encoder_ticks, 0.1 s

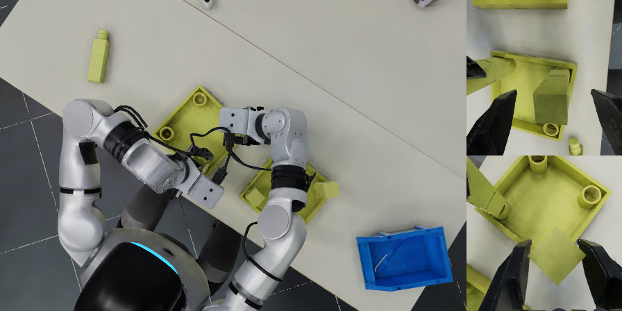R joints -100 -21 111 54 67 -11 75, 317 36 114, -27 51 -82, 88 47 0, 42. L joints -98 50 -61 -35 -111 87 20, 203 44 134, 20 -23 -95, -98 4 -22, 69. Camera 228 -22 1043, 4 3 -100, 55 -83 0
914,1814,3308,2667,2806,1924,2902,42,935,2614,1352,1654,785,3033,2275,69

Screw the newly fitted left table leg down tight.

920,1818,3311,2668,2805,1929,2897,0,678,2552,996,1719,768,2845,2182,70
